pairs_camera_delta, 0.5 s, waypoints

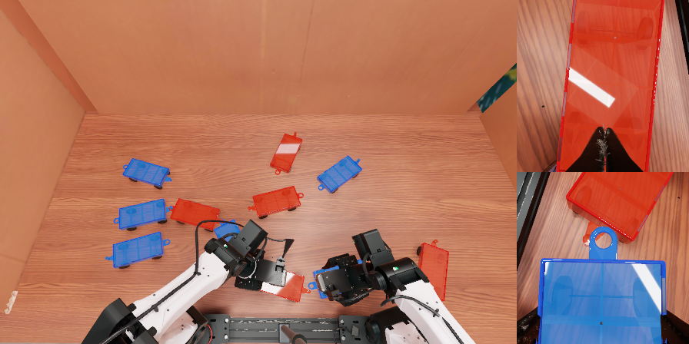R 199 302 760, -48 42 77, -25 -91 33, 71. L 15 293 777, 44 51 74, -20 86 -47, 0. Camera 890, -2 -48 -88

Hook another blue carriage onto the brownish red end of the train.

R: position x=-1 y=+4 z=+6 rotation rx=+0.0 ry=+0.3 rz=+0.4 grip=-12 | L: position x=+0 y=+2 z=+1 rotation rx=-0.3 ry=-0.3 rz=+0.2
